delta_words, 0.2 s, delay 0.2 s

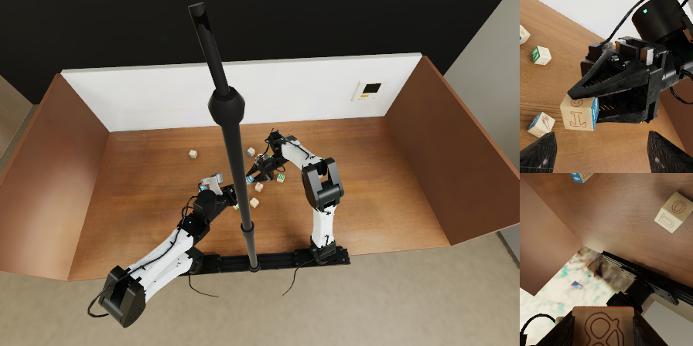R -45 828 475, -81 50 -31, 59 65 -48, 30. L -83 783 416, 57 25 78, 65 -72 -24, 61. Camera 995, 0 86 52, 100 0 0

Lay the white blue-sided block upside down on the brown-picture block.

R right 5 up 31 near 19 tipnear 7 cw 3 tipleft 6 close 11 L right 5 up 2 near 3 cw 1 open 1
